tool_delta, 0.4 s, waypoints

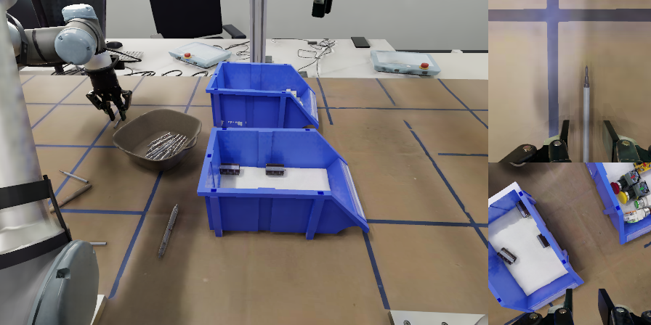R 137 126 553, 0 100 1, 55 -1 84, 28. L -423 490 780, 0 100 0, 100 0 -3, 34. Camera 508, -1 67 74, 100 2 0

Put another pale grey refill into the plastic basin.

R500500500500500500501 L499500503500500501466
